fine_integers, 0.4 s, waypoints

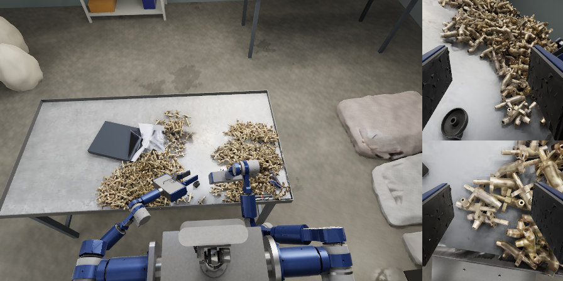R 419 -66 105, 26 14 -96, 12 -99 -11, 57. L 440 80 142, 55 -78 -32, -66 -63 41, 52. Camera -92 12 1286, 54 -3 -84, -6 -100 0
41949,-6571,10510,-29844,-1552,-4117,5739,43958,7967,14205,20082,-5192,11370,5231

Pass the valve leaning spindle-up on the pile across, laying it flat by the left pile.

42238,-6126,9644,-29735,-983,-4158,5702,43501,8244,14293,19968,-5324,11619,5056
